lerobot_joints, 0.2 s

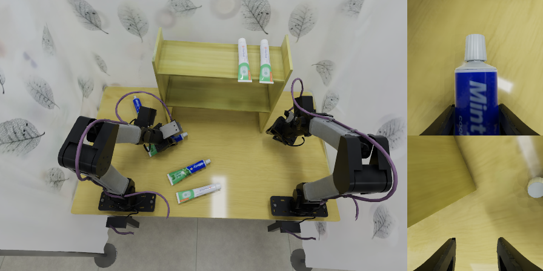R joints 2 84 40 -28 -22 36, 280 -235 74, 28 38 -88, -43 -77 -47, 34. L joints -13 90 28 -1 28 45, 261 169 31, 28 -55 -79, -90 -44 -2, 34. Camera -177 41 924, 46 0 -89, 3 -100 1
{"right_j1.pos": 2.5, "right_j2.pos": 83.5, "right_j3.pos": 40.3, "right_j4.pos": -28.4, "right_j5.pos": -21.8, "right_j6.pos": 35.6, "right_grip.pos": 38, "left_j1.pos": -13.0, "left_j2.pos": 89.7, "left_j3.pos": 27.6, "left_j4.pos": -1.4, "left_j5.pos": 27.7, "left_j6.pos": 44.8, "left_grip.pos": 38}

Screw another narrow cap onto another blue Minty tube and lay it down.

{"right_j1.pos": 3.3, "right_j2.pos": 97.4, "right_j3.pos": 56.8, "right_j4.pos": -47.5, "right_j5.pos": -5.8, "right_j6.pos": 19.5, "right_grip.pos": 39, "left_j1.pos": -12.2, "left_j2.pos": 90.9, "left_j3.pos": 26.9, "left_j4.pos": -2.8, "left_j5.pos": 24.3, "left_j6.pos": 43.1, "left_grip.pos": 15}
